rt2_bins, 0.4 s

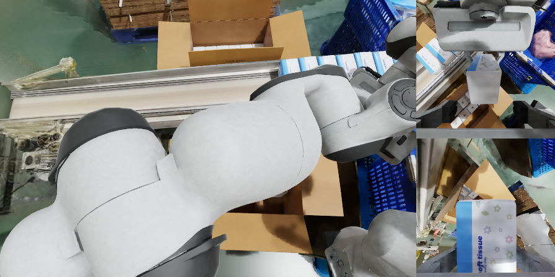R 342 -338 182, -54 58 -61, -74 -68 1, 48. L 283 -276 254, 17 -18 -97, -74 -67 0, 78. Camera 49 80 906, 35 1 -94, -4 -100 -3

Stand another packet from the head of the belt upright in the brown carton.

0 127 127 128 129 128 127 110 128 128 127 128 129 128 0
